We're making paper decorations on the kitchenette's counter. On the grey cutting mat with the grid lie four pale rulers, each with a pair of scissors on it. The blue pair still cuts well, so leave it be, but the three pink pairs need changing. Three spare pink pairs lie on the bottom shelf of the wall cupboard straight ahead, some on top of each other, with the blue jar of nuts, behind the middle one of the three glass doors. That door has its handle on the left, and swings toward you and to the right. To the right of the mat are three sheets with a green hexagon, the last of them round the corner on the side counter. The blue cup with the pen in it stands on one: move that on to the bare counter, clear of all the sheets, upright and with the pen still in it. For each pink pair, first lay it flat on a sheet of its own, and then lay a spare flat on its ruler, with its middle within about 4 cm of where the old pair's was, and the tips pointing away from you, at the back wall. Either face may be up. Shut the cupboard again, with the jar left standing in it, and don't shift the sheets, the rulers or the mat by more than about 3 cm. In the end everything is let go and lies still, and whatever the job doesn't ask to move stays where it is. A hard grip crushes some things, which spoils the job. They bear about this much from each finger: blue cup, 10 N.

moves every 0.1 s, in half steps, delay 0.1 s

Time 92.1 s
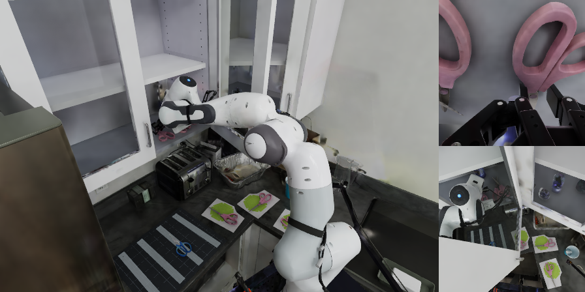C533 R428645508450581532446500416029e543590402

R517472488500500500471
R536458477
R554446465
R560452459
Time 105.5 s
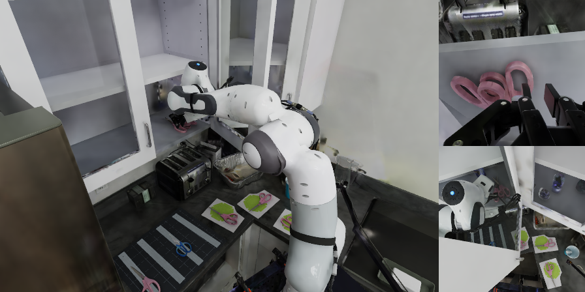C533 R453639509469589534425500433023e540583388

R472548538
R481540528
R488522519
R491504513
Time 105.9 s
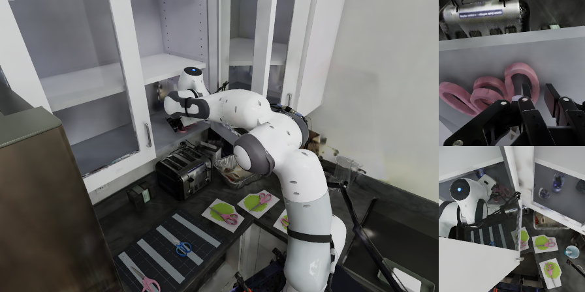C533 R451646513471590533425500434023e537587391

R500500500500500500500
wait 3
R498500504502500500500
R495498506504500502500
R495498506504500502477
R495498506504500502477
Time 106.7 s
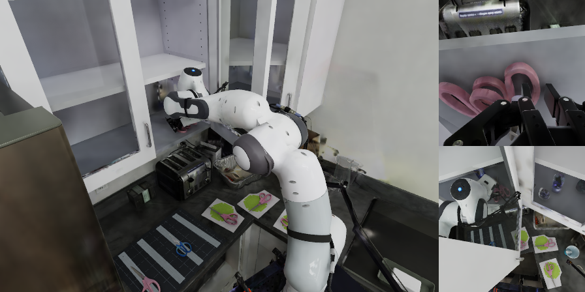C533 R451646513471590533425500434020e536587392

R495498506504500502480
R495498506504500502489
R495500506504500502491
R498500504502500500491
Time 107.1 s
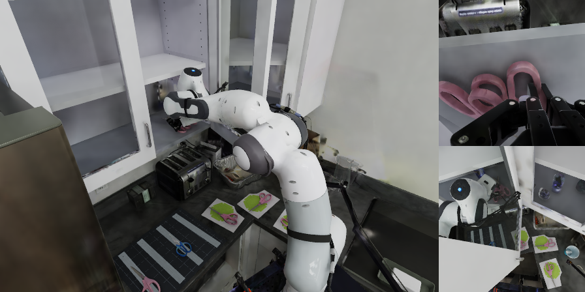C533 R450645513470589534425500434009e536587392

R489502489502500500491
R480500476
R470498461
R464498450
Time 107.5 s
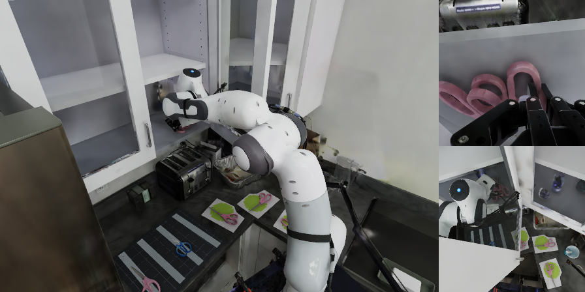C533 R447645512469589534426499433009e535587391

R465496442
R470494439
R486484436
R500474434
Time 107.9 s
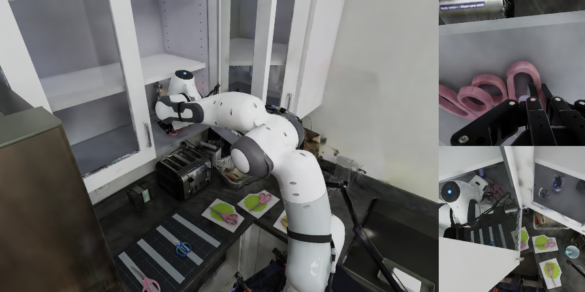C533 R439645505468589533426499433009e535586389

R514468439
R521468444
R526478458
R525490468
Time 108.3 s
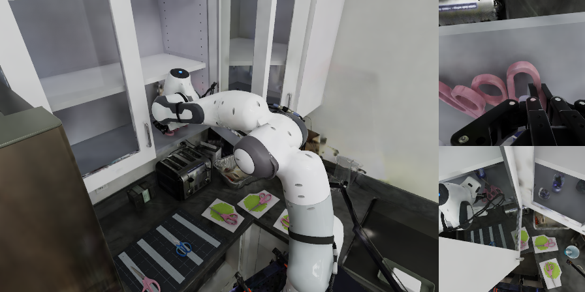C533 R438641499468588534426499433009e536584386

R524498478499504494491
R522502482499504494491
R520502484499504494491
R520500484501502494491
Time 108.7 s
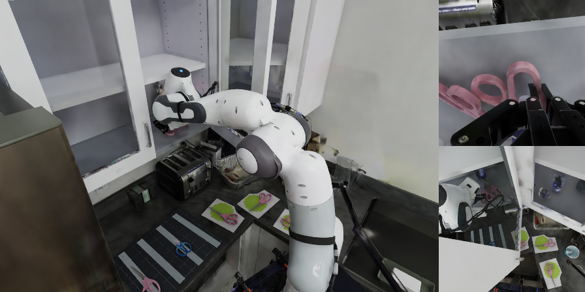C533 R439641499468588534426499433009e537583385

R518498484
R513498487
R511498491
R508500497
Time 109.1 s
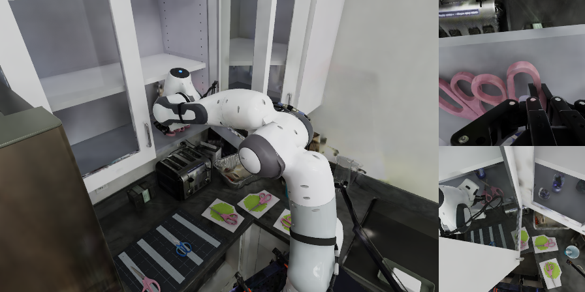C533 R440640496470589534425500433009e539582384

R504502500
R502502504
R498502504
R498500504
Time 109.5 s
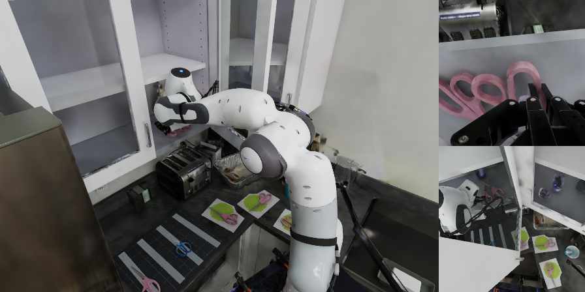C533 R441640496470589534425500434009e539582383

R496500504
R496500504
R496500504
R496500504
R496500504
R498500504
R496502504500496500491
R494504503500492500491
R490508501500484500491
R488510499500478500491
R484510497498472502491
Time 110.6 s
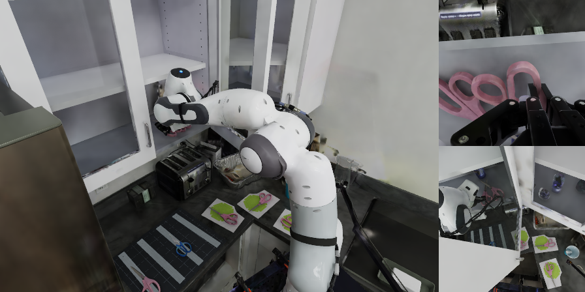C533 R441641496470589534428502430009e539582383

R482510496498466504491
R480508494498462504491
R480506494497458506491
R478504494495458506491
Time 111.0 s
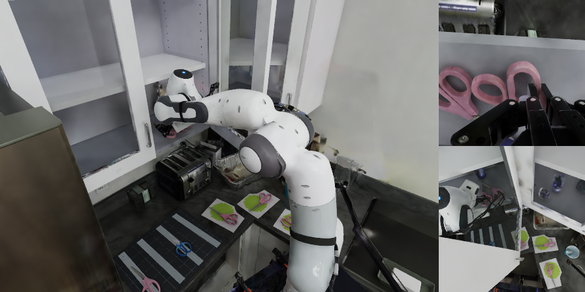C533 R440643495466590528441503419009e539582385

R478502496495456506491
R478498498498458504491
R478496498497460506491
R478496498497466506491
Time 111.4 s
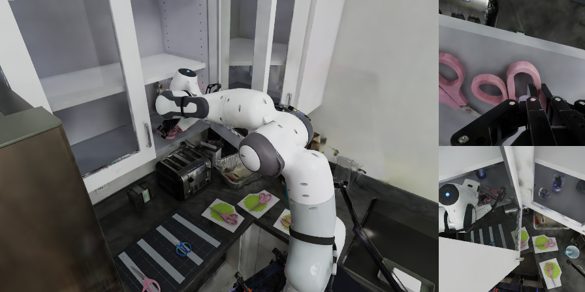C533 R439644493461590520458502409009e539583387

R480496500497470506491
R482496500499476506491
R482496502499480506491
R484496502497486506491
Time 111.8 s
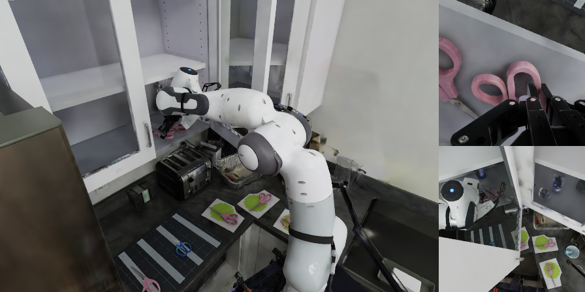C533 R438644493460590515469502405009e538584388

R486496503497490508491
R488496503497494508491
R490496503497496508491
R490494503497496508491
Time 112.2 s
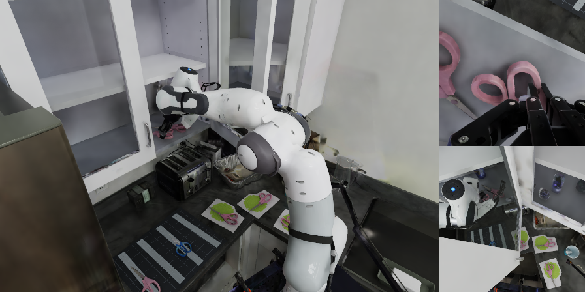C533 R437644493459590514472502404009e538585389

R492496503497496506491
R494498503
hold
hold
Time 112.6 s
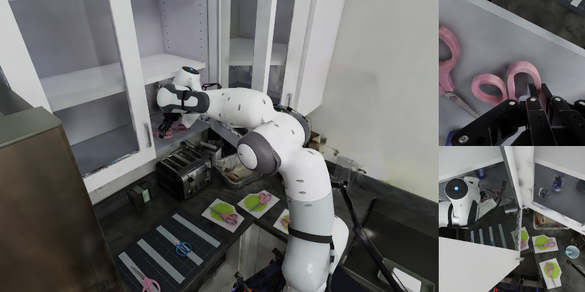C533 R436644493456589512473500404009e538585390

hold
hold
hold
hold
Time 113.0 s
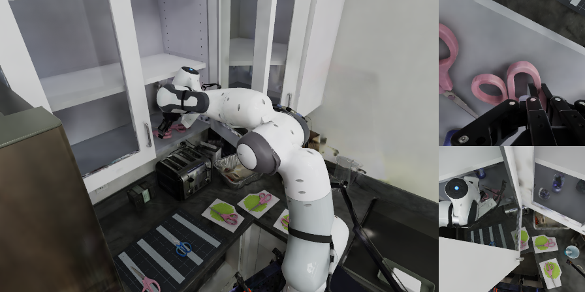C533 R435644493456589512474500404009e539585390

hold
R519482486
R535466471
R576462441500506498491
R617464411500510498491
R653478386498516496491
R677492372501520494491
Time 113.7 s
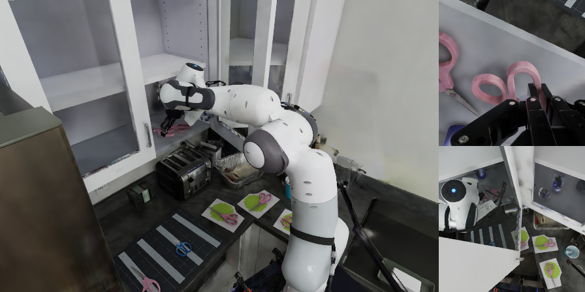C533 R444638487456589511472498404009e546580383

R684504365502522496491
R684514361502522496491
R682522360502522496491
R678526362504524498491
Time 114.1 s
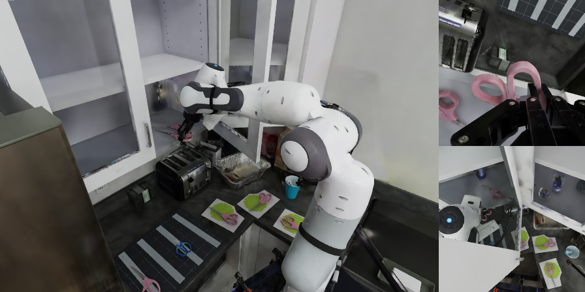C533 R467636470460591513464497407009e565572366

R659554364506524499491
R639582364506524499491
R589626382506522499491
R545658402508520499491
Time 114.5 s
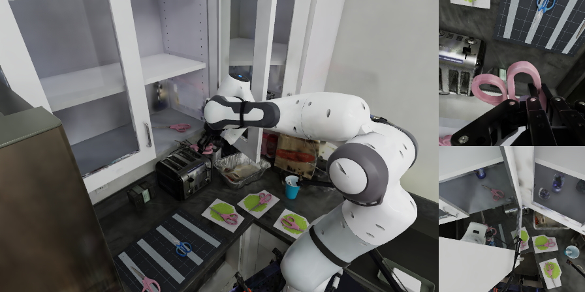C533 R486644453462591515456496411009e580572350

R505678426508516497491
R479686446506514497491
R462682456506512499491
R447678461504512500491
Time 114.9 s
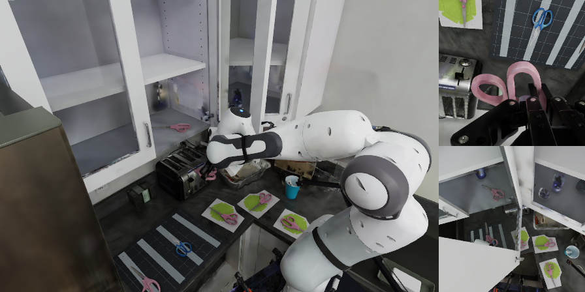C533 R485669444465592519450499413009e580572348

R436676458502510500491
R430672455502510502491
R422668450502508502491
R419664448502508502491
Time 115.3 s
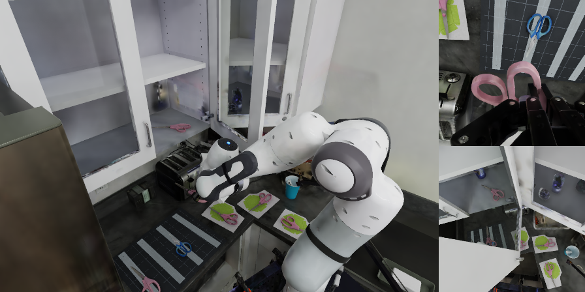C533 R475694437466592520447499415009e565572359

R413660444502508500491
R407654441502506500491
R397646438504506502491
R391642440504506502491
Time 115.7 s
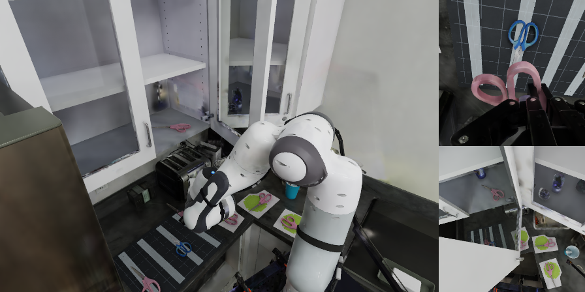C533 R463716427467592520446499416009e544577371

R388638435504504504491
R386634435506504503491
R393632444506504503491
R396628448506504505491
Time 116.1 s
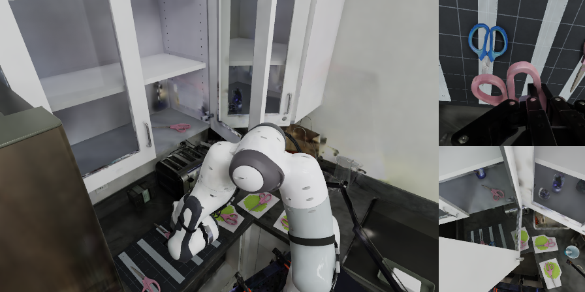C533 R448736415468593519446499416009e522590375

R421622466508504505491
R443616485508504505491
R468600501508504505491
R481584508508504505491
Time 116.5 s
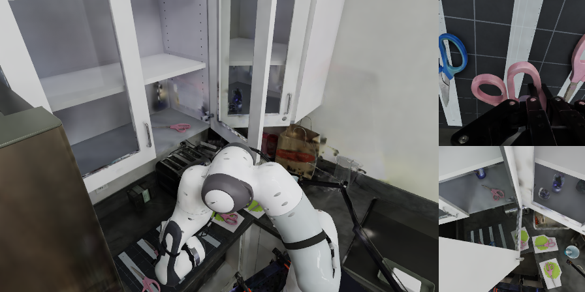C533 R438755409468593520445499416009e507604375

R485558507508502505491
R488538503505502507491
R488516501505502507491
R492502497503500506491
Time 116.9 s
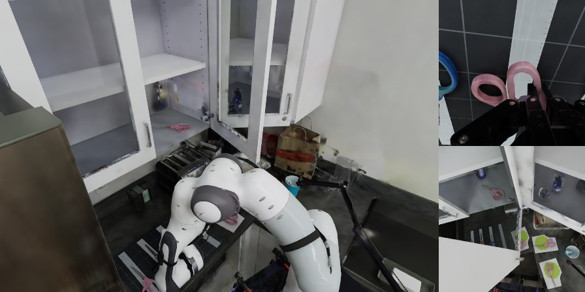C533 R437763411468592522444500417009e502612377

R496496496
R498496496
R500496496
R500496496
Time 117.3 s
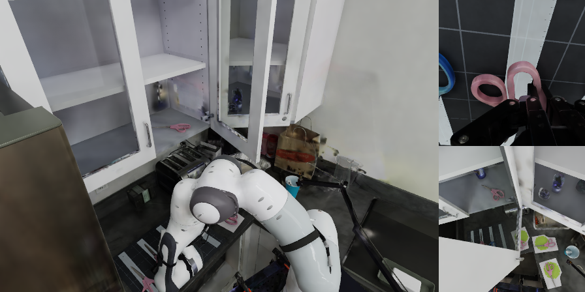C533 R437763411468592522444500417009e501614377

R500496496
R502496496
R504496498500500500514
R506496499500500500513
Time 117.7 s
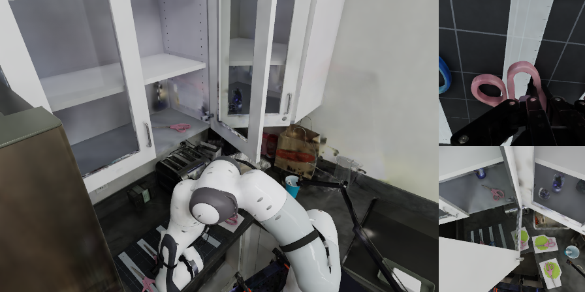C533 R436764410466591523444500417009e501614377

R506494501500500500513
R506494501500500500505
R506496499
R504496498
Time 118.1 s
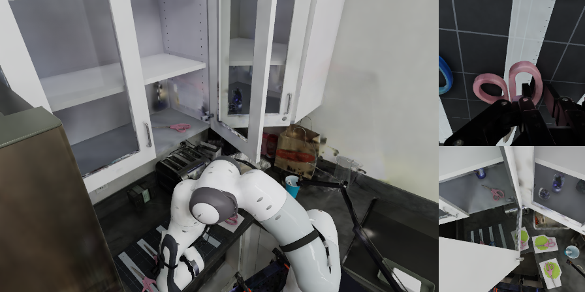C533 R437764411466591523444500417022e501614378

R502494496
R500494498
R500494498
R500496500
hold
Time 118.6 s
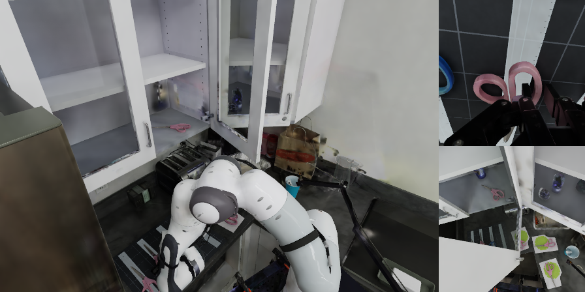C533 R437763410466591523444500417022e501614377

hold
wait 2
R502474498
R504448496
R515400509
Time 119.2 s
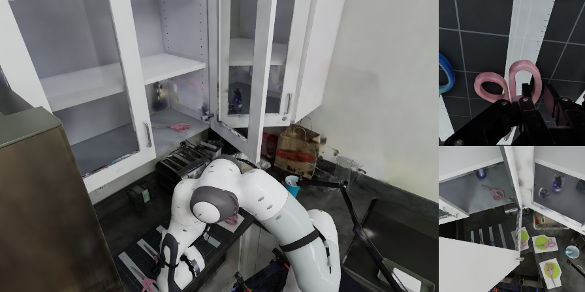C533 R437761410465591523444500417022e503610377

R528362523
R547346555500502498500
R561340580502504498500
R573348595
